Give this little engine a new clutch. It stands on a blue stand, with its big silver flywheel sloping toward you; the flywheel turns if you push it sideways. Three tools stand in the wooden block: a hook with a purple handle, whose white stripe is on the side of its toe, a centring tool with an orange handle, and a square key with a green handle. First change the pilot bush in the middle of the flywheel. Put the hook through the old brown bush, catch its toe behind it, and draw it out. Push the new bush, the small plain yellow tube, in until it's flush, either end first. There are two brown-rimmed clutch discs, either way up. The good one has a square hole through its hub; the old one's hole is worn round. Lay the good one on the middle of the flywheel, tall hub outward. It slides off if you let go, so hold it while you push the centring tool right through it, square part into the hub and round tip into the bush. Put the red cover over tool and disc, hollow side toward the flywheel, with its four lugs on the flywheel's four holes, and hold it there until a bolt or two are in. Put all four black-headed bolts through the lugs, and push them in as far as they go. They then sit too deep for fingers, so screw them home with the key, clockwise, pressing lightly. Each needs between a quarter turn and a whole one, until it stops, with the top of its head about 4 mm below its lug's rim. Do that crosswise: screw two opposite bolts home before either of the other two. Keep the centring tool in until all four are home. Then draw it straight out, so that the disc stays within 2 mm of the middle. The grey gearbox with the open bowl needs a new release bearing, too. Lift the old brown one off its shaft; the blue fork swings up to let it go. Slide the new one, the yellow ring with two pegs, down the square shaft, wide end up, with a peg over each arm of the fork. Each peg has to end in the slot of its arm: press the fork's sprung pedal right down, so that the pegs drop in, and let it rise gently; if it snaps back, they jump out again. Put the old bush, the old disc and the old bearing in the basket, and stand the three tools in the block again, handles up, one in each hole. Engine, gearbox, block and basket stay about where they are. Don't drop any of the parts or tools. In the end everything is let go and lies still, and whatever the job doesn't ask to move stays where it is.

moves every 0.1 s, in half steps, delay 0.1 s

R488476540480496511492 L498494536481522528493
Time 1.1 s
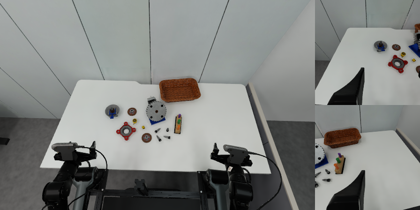C558 R582689308514549586599498484100 L417685311496554584600502504100

R476452581459490522492 L493490570462542557493
R464450616450490526489 L504490604453562577490
R457464632449492523492 L514490619457570581493
R454490633453496517488 L536504625463576583490
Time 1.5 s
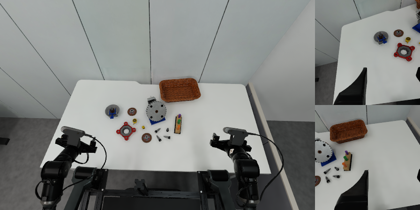C558 R578681324503570572599507489086 L418685324497573568590532470088

R446508631456496516492 L551512627467576580492
R441530625458496512489 L567528623473578577489
R436544620459498511492 L580540617474580573492
R434562612460498509488 L594552601477580567490
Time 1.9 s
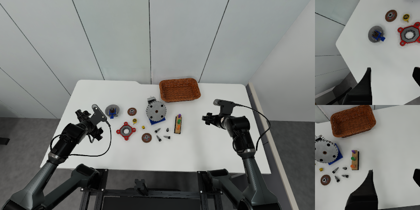C558 R569684345496585552599511489071 L427690344489583555547553429074

R433572607460500505492 L600560591478578566493
R431586594461500503489 L605572578480576562489
R429592586464500502492 L608574568483576557492
R429604574465500500488 L610582553485574554489
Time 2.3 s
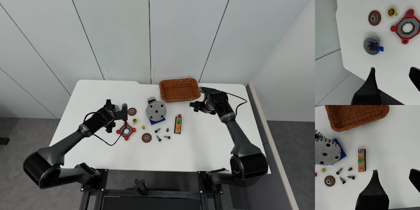C558 R558698362495595532599510487056 L444703357481586548492547412061

R429610565468500500492 L612588542486574552493
R430616552469500498489 L609596527487572550490
R431620543470502496492 L607600519487572550492
R437620533470502496489 L603604507486570547489
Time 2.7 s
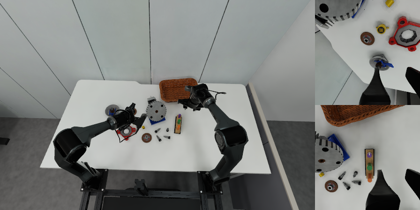C558 R547717373496599515599506487041 L462720362476584548445529421047

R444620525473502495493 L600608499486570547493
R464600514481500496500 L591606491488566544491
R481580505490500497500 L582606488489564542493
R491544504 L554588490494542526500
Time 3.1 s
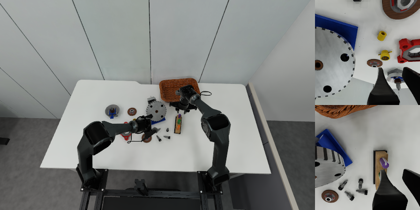C558 R540734375498600503599502486034 L477739360474582551416506447035

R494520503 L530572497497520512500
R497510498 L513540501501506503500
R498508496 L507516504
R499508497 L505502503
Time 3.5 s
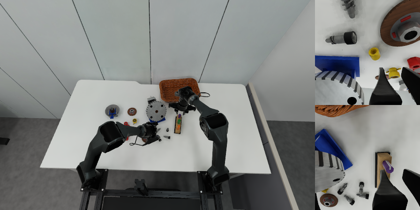C558 R540736376498600504599502486034 L480749359474582551411500455035

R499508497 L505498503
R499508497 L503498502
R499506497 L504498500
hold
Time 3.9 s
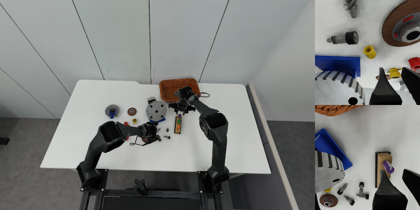C558 R540737376498600503599502485034 L481749360474581552411500455035

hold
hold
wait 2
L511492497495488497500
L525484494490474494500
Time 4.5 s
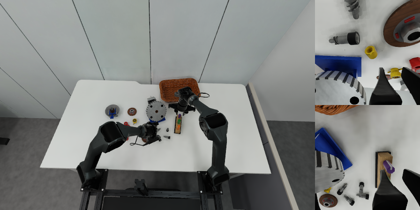C558 R540737376498600503599502485034 L482748360474581552411501454035

L547486488483454490500
L559492479476440486500
L548508477477448489500
L532518477481462493500
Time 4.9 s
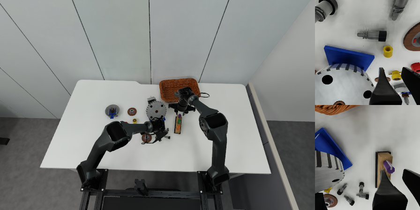C558 R540737376498600503599502485034 L492746359469588537427503431035

L509518484488478497500
L499510490493488500500
L496502495497494501500
L495500497
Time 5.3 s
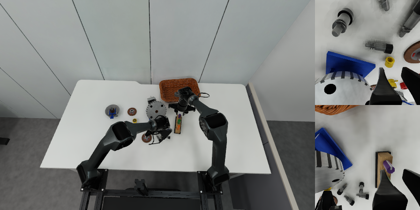C558 R540737376498600503599502485034 L494749358467589531433500426035

L495500497
L495500497
L495500497
L496500500
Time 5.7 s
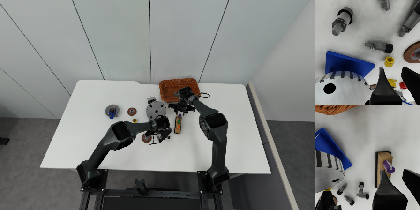C558 R540737376498600503599502485034 L493749358466589530433500425035

hold
hold
hold
hold
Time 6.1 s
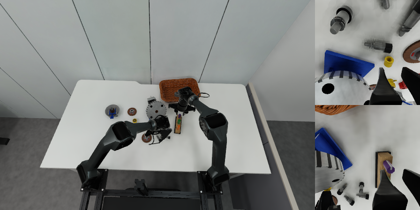C558 R540737376498600503599502485034 L493749358466589530434500425035

hold
R501514503 L503516499494496494500
R501526505500498500500 L507532500490490489500
R501536505 L507540500493492491500
R502538504 L507540504497498494500
R503534502 L509526505
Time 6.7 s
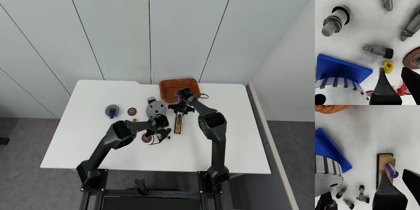C558 R539742376498600503599502486034 L492754357467591524438498422035

R503528502 L510514503
R503516502 L505508503
R503508502 L505506503
R503502502 L505504503
